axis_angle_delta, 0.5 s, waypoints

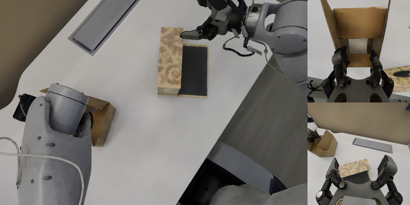R 455 -345 309, 92 26 -30, 28 -96 2, 121. L 591 63 156, 32 11 -94, 32 -95 0, 64. Camera 335 -21 771, 11 -17 -98, -81 -58 1

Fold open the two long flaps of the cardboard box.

left position: 0.1 -0.5 -0.1; rotation: 0.39 -0.92 0.00 2.2; gripper: 12.1
